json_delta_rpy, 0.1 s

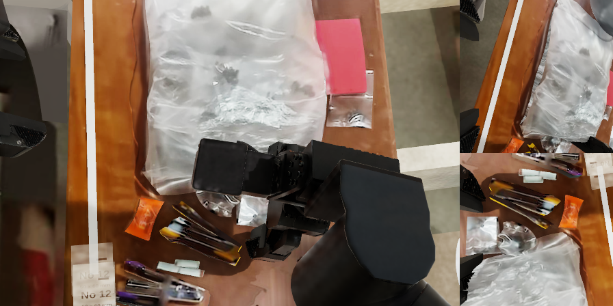R 374 -36 11, 6 30 -95, 100 -4 5, 56. L 463 227 92, 22 -47 -85, -91 -42 0, 82. Camera 187 -21 917, 27 3 -96, 11 -99 0

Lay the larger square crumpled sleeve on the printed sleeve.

{"right": {"position": {"x": 0.0, "y": 0.2, "z": -0.6}, "rotation": {"roll": 0.2, "pitch": 0.1, "yaw": -0.1}, "grip": 0.43}}
